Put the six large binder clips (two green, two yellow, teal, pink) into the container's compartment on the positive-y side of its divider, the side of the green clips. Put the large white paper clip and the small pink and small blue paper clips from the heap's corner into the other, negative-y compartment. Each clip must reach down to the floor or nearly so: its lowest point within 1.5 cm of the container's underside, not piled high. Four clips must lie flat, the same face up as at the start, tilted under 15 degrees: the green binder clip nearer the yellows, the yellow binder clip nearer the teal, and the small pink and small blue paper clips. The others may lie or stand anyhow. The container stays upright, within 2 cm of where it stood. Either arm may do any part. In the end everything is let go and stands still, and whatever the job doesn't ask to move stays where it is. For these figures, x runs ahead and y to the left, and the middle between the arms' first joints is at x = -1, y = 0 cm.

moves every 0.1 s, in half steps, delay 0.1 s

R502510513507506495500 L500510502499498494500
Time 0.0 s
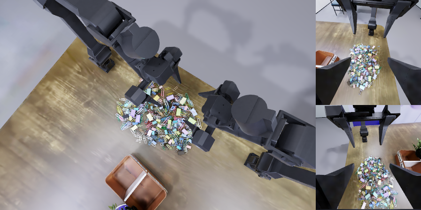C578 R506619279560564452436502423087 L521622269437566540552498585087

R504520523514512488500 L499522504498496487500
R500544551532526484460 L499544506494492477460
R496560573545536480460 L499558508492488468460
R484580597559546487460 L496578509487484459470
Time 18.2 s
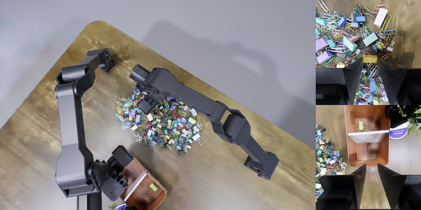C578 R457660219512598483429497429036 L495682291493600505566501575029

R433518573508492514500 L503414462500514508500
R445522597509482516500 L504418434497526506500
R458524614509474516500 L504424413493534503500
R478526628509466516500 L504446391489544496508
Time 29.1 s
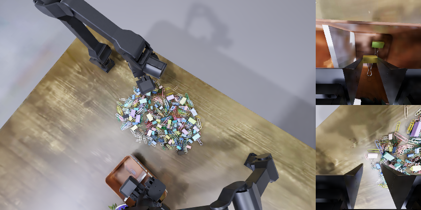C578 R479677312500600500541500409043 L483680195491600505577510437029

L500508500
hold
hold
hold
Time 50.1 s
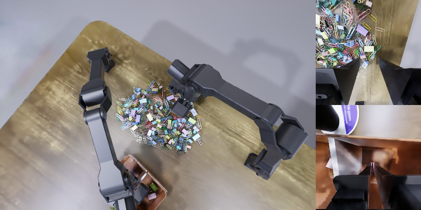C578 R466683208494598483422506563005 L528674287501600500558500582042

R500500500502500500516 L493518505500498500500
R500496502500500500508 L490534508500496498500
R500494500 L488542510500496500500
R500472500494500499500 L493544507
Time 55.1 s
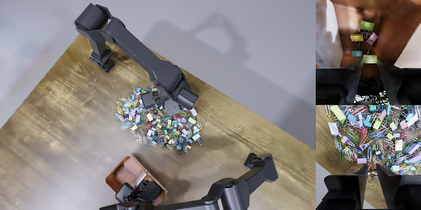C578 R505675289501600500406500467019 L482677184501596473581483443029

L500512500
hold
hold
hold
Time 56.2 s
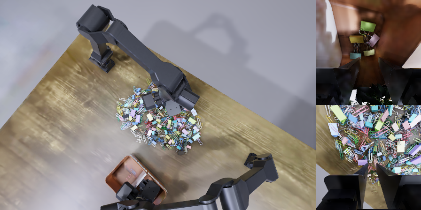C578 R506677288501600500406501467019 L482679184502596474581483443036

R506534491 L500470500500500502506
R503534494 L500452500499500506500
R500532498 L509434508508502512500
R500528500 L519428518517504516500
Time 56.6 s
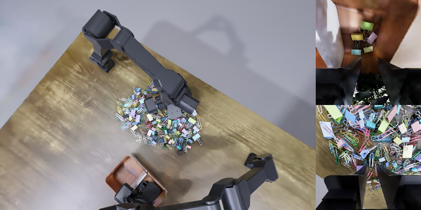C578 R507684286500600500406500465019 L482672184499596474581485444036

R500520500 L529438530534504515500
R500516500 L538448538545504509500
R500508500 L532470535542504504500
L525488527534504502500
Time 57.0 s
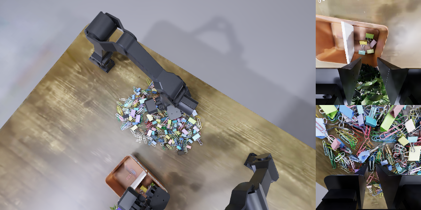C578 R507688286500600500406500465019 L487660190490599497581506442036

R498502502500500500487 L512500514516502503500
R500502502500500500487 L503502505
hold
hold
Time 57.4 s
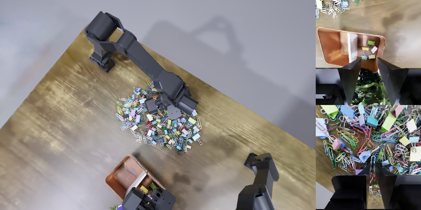C578 R507688286501600500406501465007 L490659193489599508580514442036

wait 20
R498488502
R498476502
R500450500
R503428496
R488416486498498498500 L507502505
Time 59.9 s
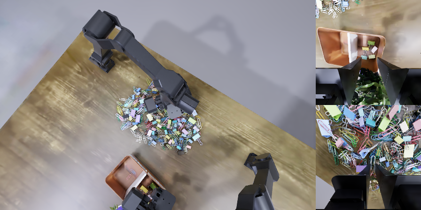C578 R506682287500600500406500465007 L490659193489599508580514442036

R472412474498496500500 L517502509
R452418454498490502500 L533506520500500498506
R440426442498486502500 L548510527499500496506
R427450423498484502500 L562514538
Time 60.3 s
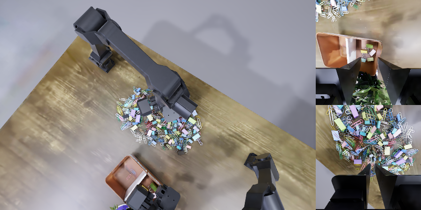C578 R500666280499600500408499461007 L494660195490599508580513442040

R421466412498482502500 L569516546498498498500
R420484397497480504500 L574518559498498498500
R419492389497478504500 L577518568497498495500
R425494382497478504500 L577520578
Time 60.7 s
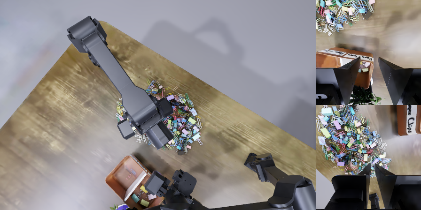C578 R484661261498600499414498450007 L508663206492599506581510442042

R427492378497478504500 L573520585497500495500
R440492379495480503500 L568522594499500496500
R446494380495480503500 L563520597497498495500
R456506388487482502500 L552522603499498496500
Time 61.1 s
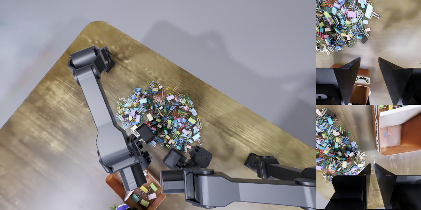C578 R470661237496600497422495438007 L523666224495600504581506442042

R464520400482484499500 L545520604499498496500
R475538418484488499500 L535518604499498496500
R482550433490490500500 L527516603497498495500
R491558464500494502500 L519514595
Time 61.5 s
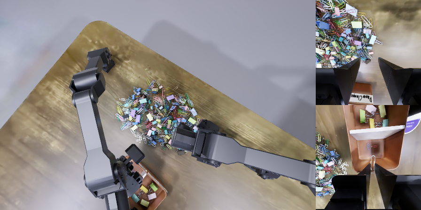C578 R463667219497599489429490431007 L531670245498600502582503443042

R497556485506498503500 L513512590498500498500
R501550496508500501500 L507512573
R502546498508500501500 L503510560498500498500
R502534498506500501500 L501508537
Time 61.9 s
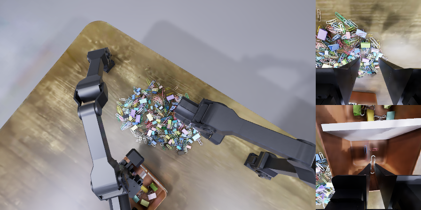C578 R462679216495600493430492429007 L534673261500600500582500443042

R502524498 L500504520
R501512496502500500500 L501502506
R501506496
hold
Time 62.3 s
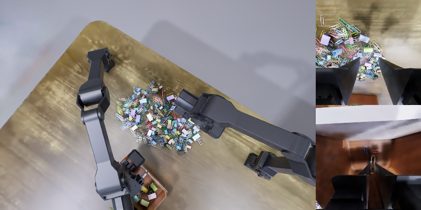C578 R462684216494600496430493429007 L534673265501600500582499443042

hold
hold
R502496500
hold
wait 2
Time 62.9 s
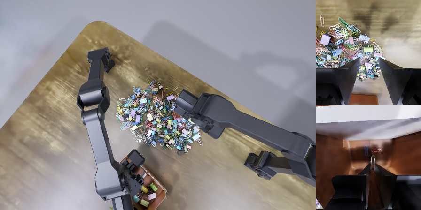C578 R462684216494600496430493429007 L534673265501600500582499443042

hold
R500500500502500500513 L499512504
R500500500502500500513 L499522506
R500496500500500500508 L502536509
R500494500 L502546509
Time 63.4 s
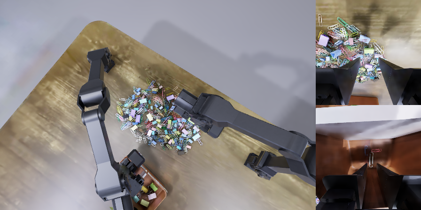C578 R462684216494600496430493429018 L534677266500600500582500443042

R500474500496500497500 L501548506
R500454500492500499500 L500546502
R498434500489500494500 L500536500
R496426499488500488500 L500528500
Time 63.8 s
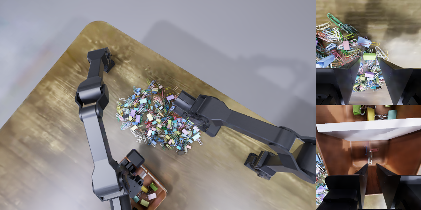C578 R463677216496600492430491429018 L534685266501600500582499443042

R496424497487498481500 L500516500
R496426497486498477500 L500508500
R496442497490498480500 L500502500502500500481
R496458499493498484500 L502502500502500500481
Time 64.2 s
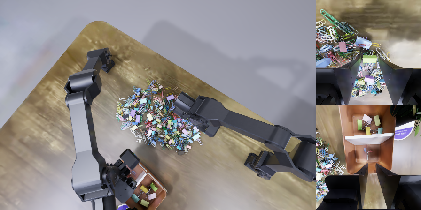C578 R462663215508598483429494430018 L534688266500600500582500443036

R498478498496498491500 L500500500500500500493
R502492500 L500502500498500500495
L500502500500500500495
L500498500502500500495
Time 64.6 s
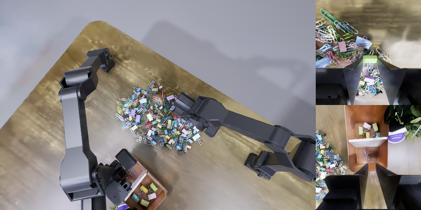C578 R461659215514597481429496429018 L534688266500600500582500443029

L500500500500500500505
hold
hold
hold
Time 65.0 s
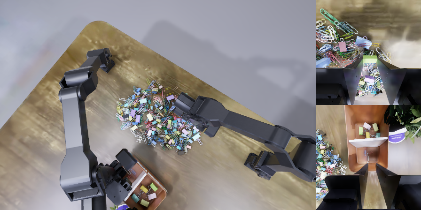C578 R461659215514597481429496429018 L534688266500600500582500443029

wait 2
R498500512 L500488500
R494498521 L500476498
R487496544500500502527 L498452500
R482492562497500504527 L500434498
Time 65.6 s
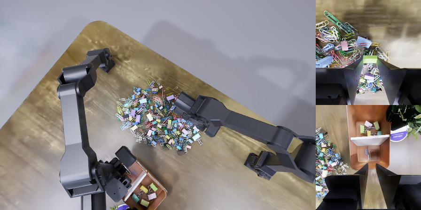C578 R461658218514597481429496429025 L534685266500600500582500443029

R476492583499500504514 L489418484504500503500
R473490590497500504500 L479414470
R470490602 L459414447506502503500
R470488606497502504500 L450418431508502501500
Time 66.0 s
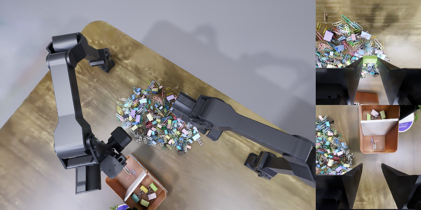C578 R456656234513597480430494429046 L531670262499600501583501444029

R472488607 L437436413509502504500
R470488602497502504500 L430450405511502504500
R474488595 L422474398511502504500
R475490587497500504500 L417488391511502504500
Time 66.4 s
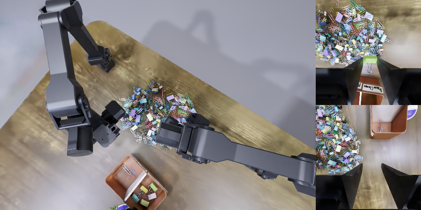C578 R450652257511597478429492430046 L516657242497599510582508443029

R479492567 L417496391513502505500
R484492550 L415496390513502507500
R491492527 L421502400511502504500
R496496511 L428506407509502504500
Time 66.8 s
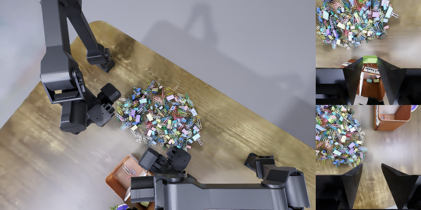C578 R447650267510597477429490430046 L501657222494598519581515444029

L439526423509502504500
L448544433507502503500
L463556456
L477560473504500501500
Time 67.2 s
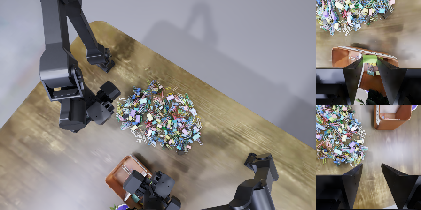C578 R447650268509597477429490430046 L490664207493597524580520444029

L488556490
L494552497
L498538502
L498528502
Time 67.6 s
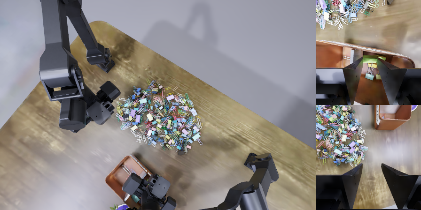C578 R447650268509597477429490430046 L488675205493596526581521445029

L500516500
L500508500
hold
hold
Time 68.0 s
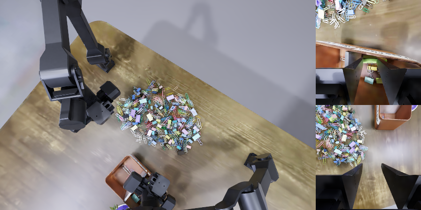C578 R447650268509597477429490430046 L488678205493596526581521445029

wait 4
L500500500500500502514
L500500502500500502508
hold
L500500500500500500494
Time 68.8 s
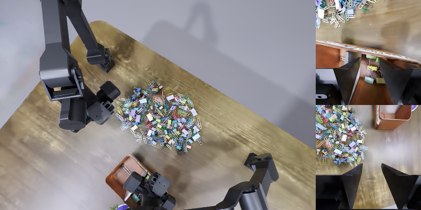C578 R447650268509597477429490430046 L488678205492596526580522445036

L500500500500500500506
hold
hold
hold
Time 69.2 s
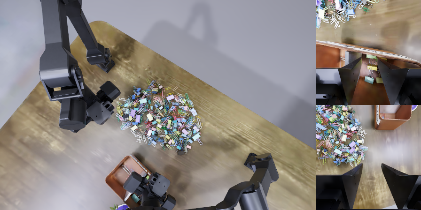C578 R447650268509597477429490430046 L488678205492596526580522445035

hold
L500496500
L500494500
L500472500
L502454500
L507434493494500501500
L511426484489500502500
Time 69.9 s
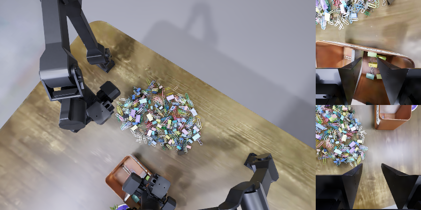C578 R447650268509597477429490430046 L488672205492596526580522445035

L518424471481498504500
L521426463477498506500
L519440467479498504500
L515454474483498503500
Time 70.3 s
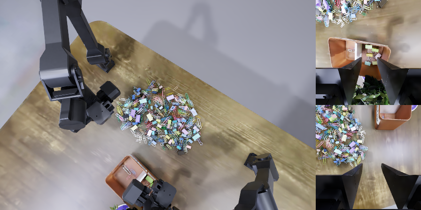C578 R447650268509597477429490430046 L491657199489599513580517443035

L509476487491498502500
L501492496
hold
hold
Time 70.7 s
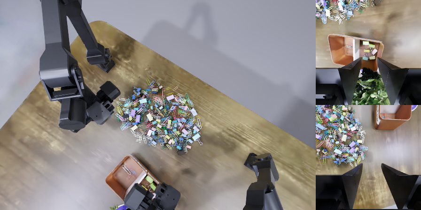C578 R447650268509597477429490430046 L492653197488599507580514442035

hold
hold
hold
hold
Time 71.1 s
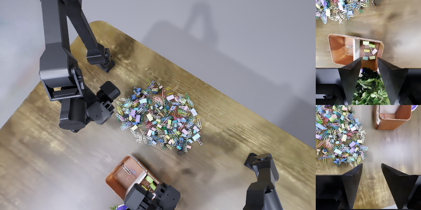C578 R447650268509597477429490430046 L492653197488599507580514442035

hold
hold
hold
hold
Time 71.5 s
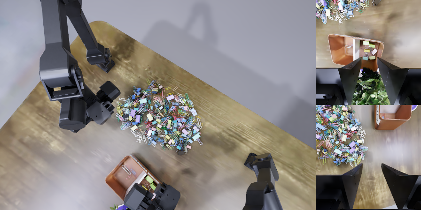C578 R447650268509597477429490430046 L492653197488599507580514442035

hold
hold
hold
hold
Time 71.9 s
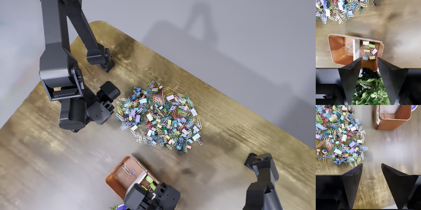C578 R447650268509597477429490430046 L492653197488599507580514442035

done
